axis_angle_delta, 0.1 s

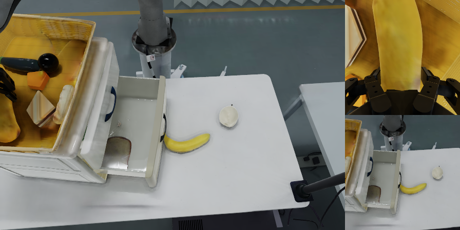R 657 -286 369, -1 0 -100, 52 -86 0, 63. Camera 909 195 865, -47 -5 -88, -11 99 1

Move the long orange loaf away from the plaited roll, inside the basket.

position: -0.7 -0.5 0.1; rotation: -0.01 0.00 1.00 1.9; gripper: 8.0
